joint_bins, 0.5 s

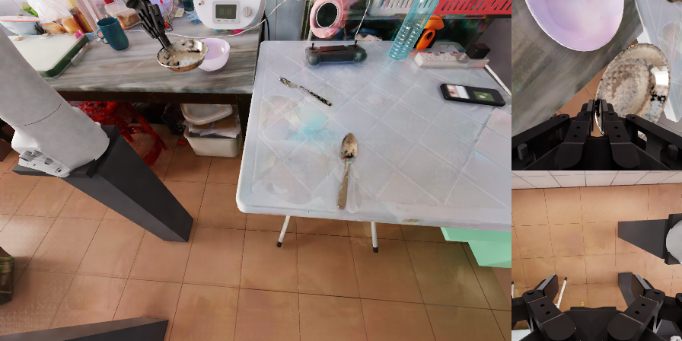R joints -1 -39 0 -154 1 112 46, 321 -252 299, -5 1 -100, -100 4 5, 85. L joints 67 -4 8 -152 -39 129 4, 185 573 137, 43 -31 -85, 69 -49 53, 8. Camera 521 -70 441, -7 54 -84, 100 7 -3

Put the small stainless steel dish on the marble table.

128 128 128 128 128 128 128 255 145 138 150 137 135 122 138 0
